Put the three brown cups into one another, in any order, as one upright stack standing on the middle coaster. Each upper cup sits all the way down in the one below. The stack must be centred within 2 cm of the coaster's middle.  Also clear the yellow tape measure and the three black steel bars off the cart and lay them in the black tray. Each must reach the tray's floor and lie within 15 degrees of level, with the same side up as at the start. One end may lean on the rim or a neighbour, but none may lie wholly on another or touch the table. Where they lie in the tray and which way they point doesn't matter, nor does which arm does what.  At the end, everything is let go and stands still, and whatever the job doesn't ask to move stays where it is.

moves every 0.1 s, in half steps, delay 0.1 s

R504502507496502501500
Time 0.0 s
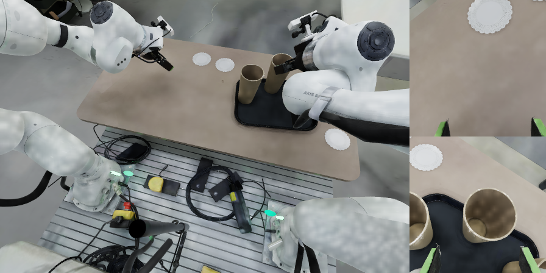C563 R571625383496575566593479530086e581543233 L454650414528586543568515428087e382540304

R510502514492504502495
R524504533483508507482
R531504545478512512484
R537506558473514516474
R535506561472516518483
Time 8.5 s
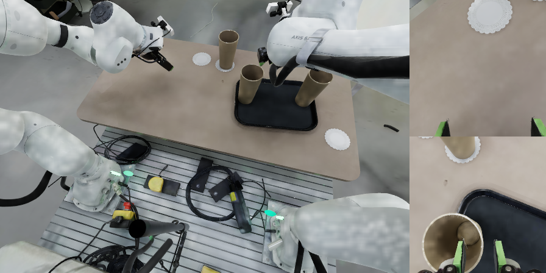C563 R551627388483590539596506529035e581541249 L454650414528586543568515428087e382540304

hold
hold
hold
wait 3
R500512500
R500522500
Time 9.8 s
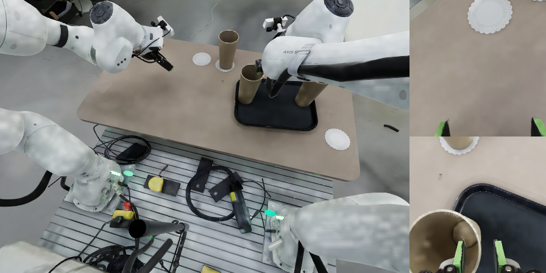C563 R551639387483591539596506529035e581541254 L454650414528586543568515428087e382540304

R501516502
R501508502500500500465
R499506502500498500465
R497502505500500500468
R499502504500500500478
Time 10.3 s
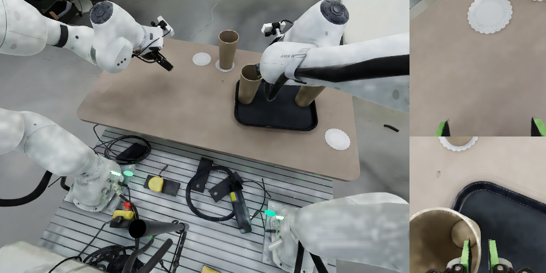C563 R551642387482591538595506529013e581541255 L454650414528586543568515428087e382540304

R499502504500500500487
R501502502500500500494
R501502502500500500494
R501502502500500500494
R501490502
R500478500
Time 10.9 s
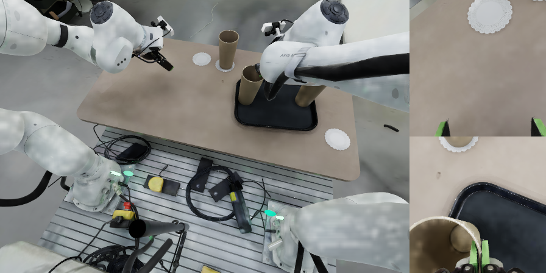C563 R551641387482591539595506529006e581541255 L454650414528586543568515428087e382540304

R497444511
R493418519
R486402541
R480402555
R475402569
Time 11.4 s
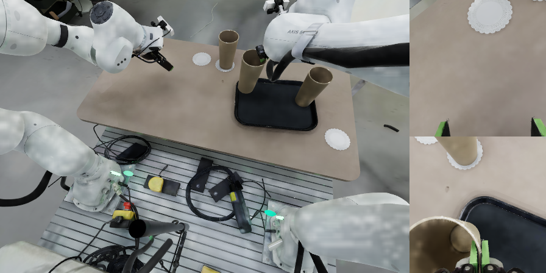C563 R548622395482590539595506530006e580541256 L454650414528586543568515428087e382540304

R475400569
R475402569
R476404571
R469426585
R465444599
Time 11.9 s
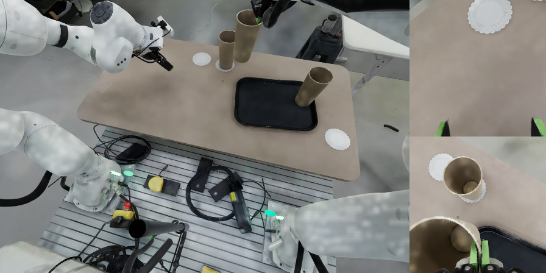C563 R542601412482590539595506530006e578543270 L454650414528586543568515428087e382540304

R463474606
R463488601
R470496581
R474494565
R486490539
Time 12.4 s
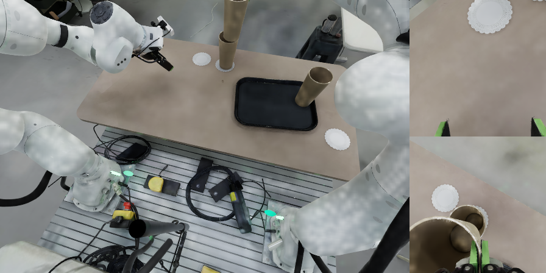C563 R533598438482591538595506530006e572553296 L454650414528586543568515428087e382540304

R490490525
R498490507
R500492500
R501492498
R501492498
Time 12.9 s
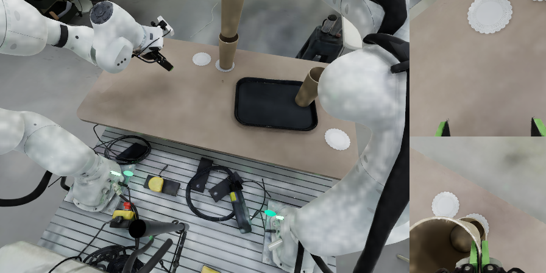C563 R531598442482591538595506529006e571557301 L454650414528586543568515428087e382540304

R501492498
R501492498
R501494496
R499496498
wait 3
R500512500
R500524500
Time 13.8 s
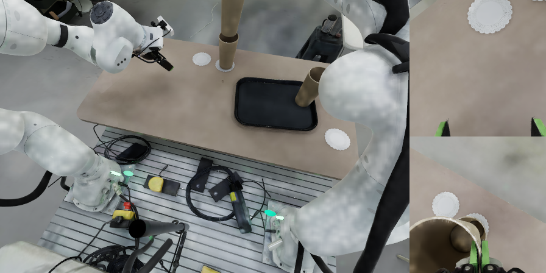C563 R531597441482591538595506529006e571557301 L454650414528586543568515428087e382540304

R500554500
R500572500
R500588500
R500590500
R499578498
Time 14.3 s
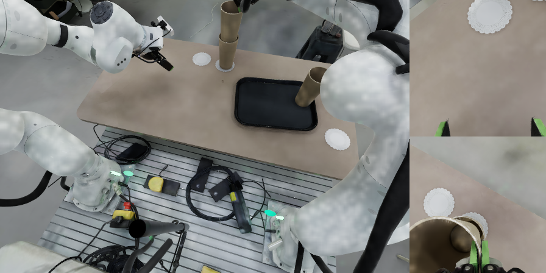C563 R532614441483591538596506529006e571557301 L454650414528586543568515428087e382540304

R500568500
R499550502
R499540502
R498526501
R500518500
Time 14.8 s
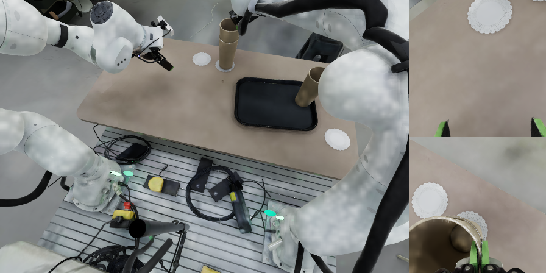C563 R532629441483591538596506529006e571557301 L454650414528586543568515428087e382540304

R501508502
hold
hold
hold
R501502502500498500520
R501500502500498500520
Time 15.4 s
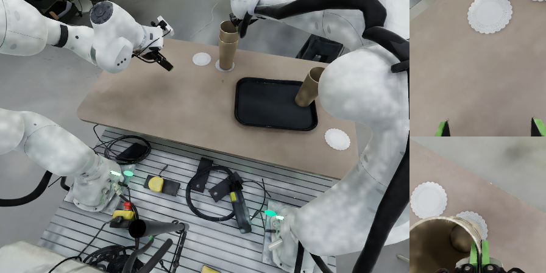C563 R532631441482591538595506530007e571558302 L454650414528586543568515428087e382540304

R500500500500500500519
R498498501500500500510
R498486499
R500474500500502500500
R503446497500504500500
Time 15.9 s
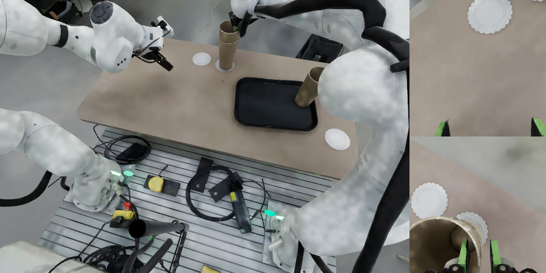C563 R531628442482590539595506529026e572557301 L454650414528586543568515428087e382540304

R505428495499506498500
R522440482499508498500
R536464472499508498500
R566498453499508498500
R585508438500508500500
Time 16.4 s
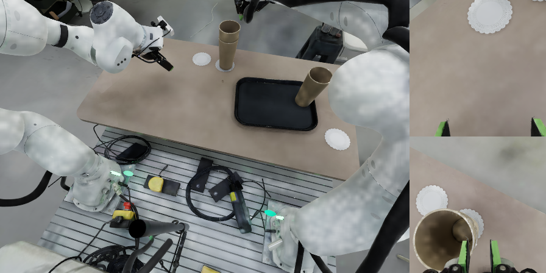C563 R539616437485591539597506523026e574552293 L454650414528586543568515428087e382540304

R597514424500508500500
R599514421502508499500
R597516422502510499506
R599516423501510502506
R599516423500508500505
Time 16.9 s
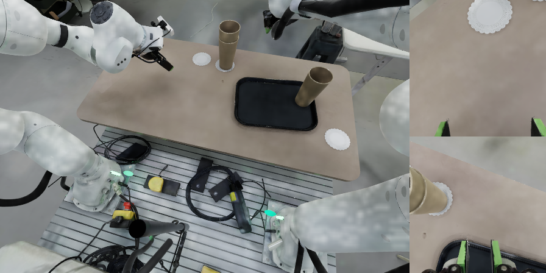C563 R562620419489591541599506515030e579544276 L454650414528586543568515428087e382540304

R597512424500508500500
R595514422502508499500
R599514421502508499500
R599514423500510500500
R597514424501510502500
